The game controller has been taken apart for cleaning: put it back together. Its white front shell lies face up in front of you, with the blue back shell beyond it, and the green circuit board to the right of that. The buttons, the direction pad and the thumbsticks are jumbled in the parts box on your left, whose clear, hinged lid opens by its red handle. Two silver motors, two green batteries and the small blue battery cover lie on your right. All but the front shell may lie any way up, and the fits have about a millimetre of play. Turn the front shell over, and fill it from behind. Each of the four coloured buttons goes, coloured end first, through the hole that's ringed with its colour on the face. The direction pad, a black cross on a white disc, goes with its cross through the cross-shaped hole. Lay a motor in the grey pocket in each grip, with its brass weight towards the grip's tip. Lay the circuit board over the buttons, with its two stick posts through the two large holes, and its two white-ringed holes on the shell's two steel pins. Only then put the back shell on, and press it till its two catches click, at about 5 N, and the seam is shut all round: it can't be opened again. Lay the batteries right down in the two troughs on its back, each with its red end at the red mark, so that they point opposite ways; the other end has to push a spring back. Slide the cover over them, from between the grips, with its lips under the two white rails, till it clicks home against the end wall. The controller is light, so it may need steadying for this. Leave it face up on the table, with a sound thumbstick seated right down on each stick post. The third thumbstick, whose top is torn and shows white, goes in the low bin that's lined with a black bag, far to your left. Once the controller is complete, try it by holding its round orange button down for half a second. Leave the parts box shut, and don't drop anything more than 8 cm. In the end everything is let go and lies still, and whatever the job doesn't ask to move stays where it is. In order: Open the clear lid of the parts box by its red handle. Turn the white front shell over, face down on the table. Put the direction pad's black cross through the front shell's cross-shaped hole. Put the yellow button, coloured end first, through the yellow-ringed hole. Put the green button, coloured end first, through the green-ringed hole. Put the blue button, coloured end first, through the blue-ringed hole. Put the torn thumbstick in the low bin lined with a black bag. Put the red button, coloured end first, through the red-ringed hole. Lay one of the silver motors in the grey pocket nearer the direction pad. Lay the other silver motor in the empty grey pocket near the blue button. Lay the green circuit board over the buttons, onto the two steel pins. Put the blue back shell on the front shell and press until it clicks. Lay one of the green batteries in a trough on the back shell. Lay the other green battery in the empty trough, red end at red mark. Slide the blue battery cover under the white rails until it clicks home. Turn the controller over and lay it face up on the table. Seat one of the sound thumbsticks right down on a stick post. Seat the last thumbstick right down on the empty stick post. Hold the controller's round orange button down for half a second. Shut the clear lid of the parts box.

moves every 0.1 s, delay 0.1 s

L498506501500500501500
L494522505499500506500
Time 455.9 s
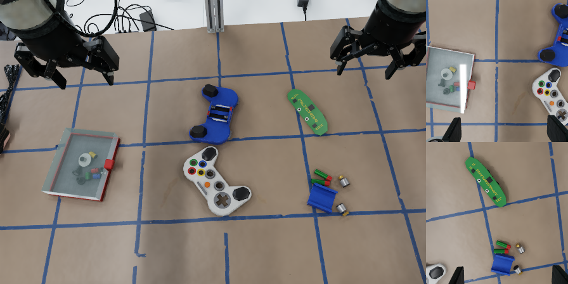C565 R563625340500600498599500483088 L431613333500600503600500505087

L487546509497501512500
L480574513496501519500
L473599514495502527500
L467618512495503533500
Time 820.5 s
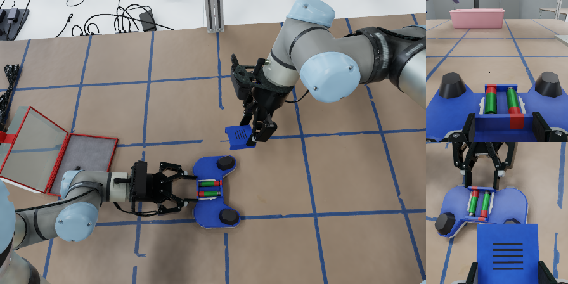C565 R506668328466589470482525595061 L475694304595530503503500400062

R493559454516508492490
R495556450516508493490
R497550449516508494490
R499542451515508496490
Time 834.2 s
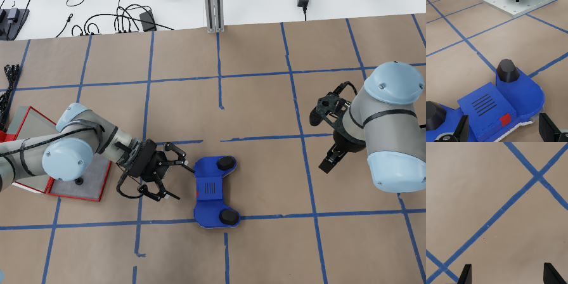C565 R561678317500600500568500573074 L470683302574558467451514414074

hold
L502502499501503501500
L505507495505511505500
L509513491510524511500
L514518489516537517500
L517520492522549523500
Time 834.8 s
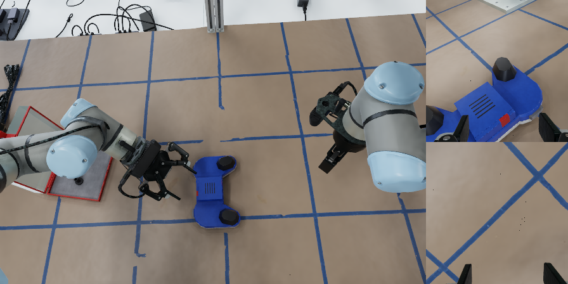C565 R561678317500600500568500573074 L471684302568563463442515420074

L521518499526557526500
L524513507529560527500
L527506515529559526500
L528500519526552522500
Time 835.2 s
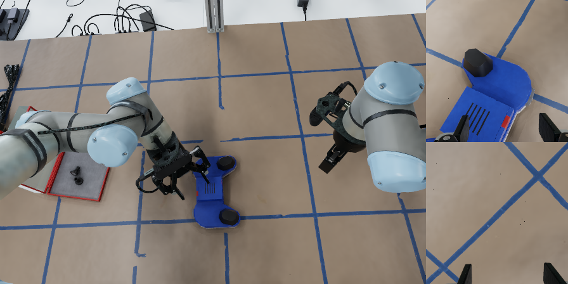C565 R561678317500600500568500573074 L476689300534582454411512456074

L525497517520540517500
L518497513513526511500
L511498508508515507500
L506500504504507503500
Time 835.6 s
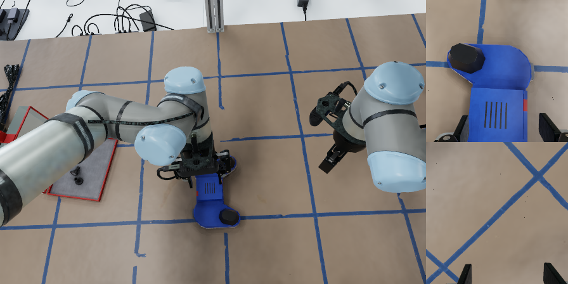C565 R561678317500600500568500573074 L481688304505593463400502492074

L503501502502503502500
hold
hold
hold
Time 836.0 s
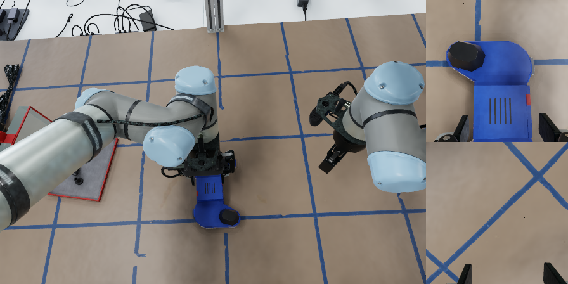C565 R561678317500600500568500573074 L482688305501594466400500497074

hold
hold
hold
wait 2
L500505498500500500513
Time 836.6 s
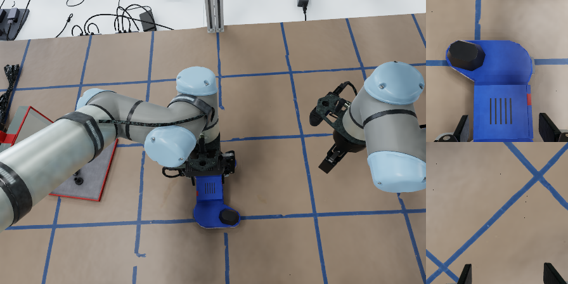C565 R561678317500600500568500573074 L483688305501594466400500497074

L500509498500500500513
L500513497500501500514
L500515496500501500513
L500516496
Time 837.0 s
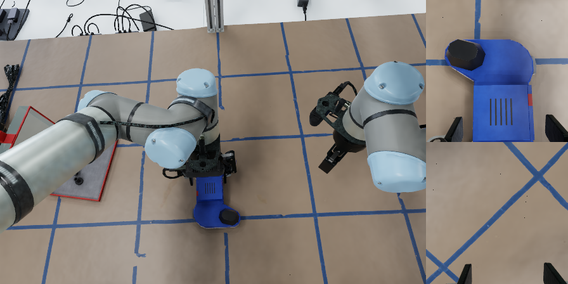C565 R561678317500600500568500573074 L483690305501594466400500497086

L500515496
L500514496
L500513497
L500512497501500500500
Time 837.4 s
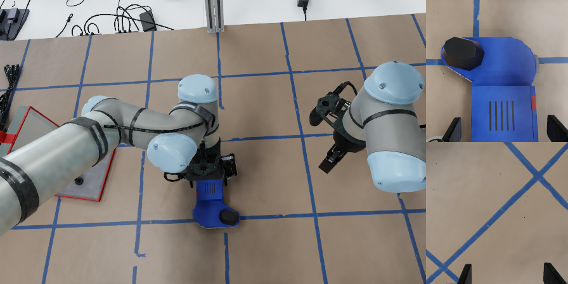C565 R561678317500600500568500573074 L483693304501594466400500497087

L500509497
L500508498
L500507498
L499507498
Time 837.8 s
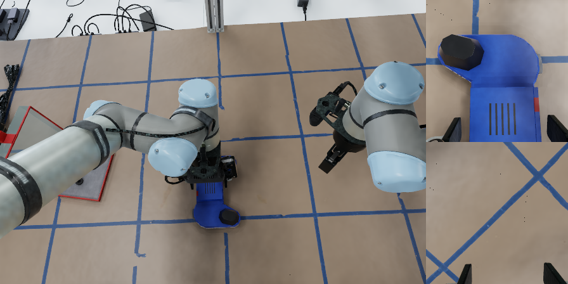C565 R561678317500600500568500573074 L483696304501594467400500497087

L499507498
L499507498
L500506498
L500506498
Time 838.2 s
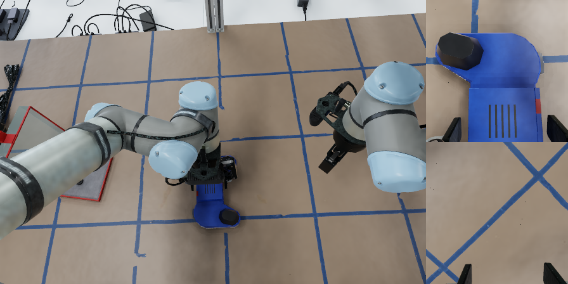C565 R561678317500600500568500573074 L483697304501594467400500497087

L500505498
L500505498
L500504498
L500504498
